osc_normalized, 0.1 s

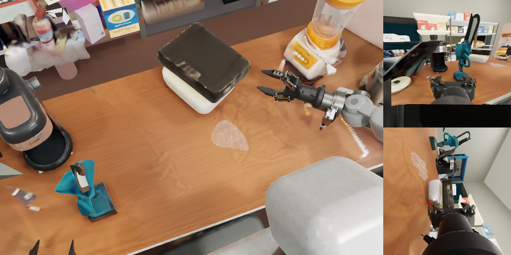R 519 -268 141, 68 73 0, 2 -2 100, 89. L 293 448 123, 88 -37 -29, -39 -92 -1, 89. Camera 14 179 1172, 39 -16 -91, -39 -92 0

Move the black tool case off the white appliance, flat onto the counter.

[0.010, 0.008, -0.006, -0.012, -0.012, 0.006, -1.00, 0.000, 0.000, 0.000, 0.000, 0.000, 0.000, -1.00]
